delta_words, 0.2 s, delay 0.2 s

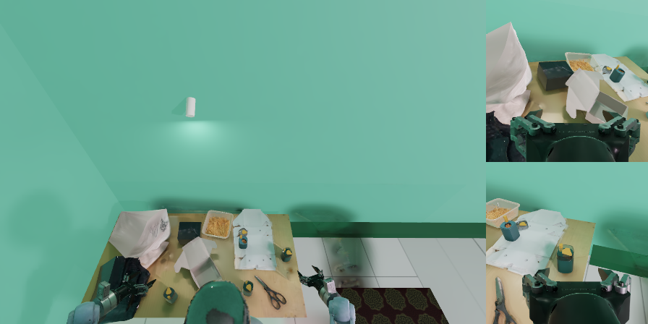R 361 1242 419, -23 62 75, 96 -1 29, 87. L -436 1172 358, 43 60 67, 90 -20 -39, 104. Camera 1427, 2 72 70, 100 -2 0

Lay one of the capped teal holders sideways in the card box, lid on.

R left 22 down 36 away 30 tipnear 1 cw 3 close 1 L right 23 down 6 away 4 tipnear 3 cw 1 tipright 4
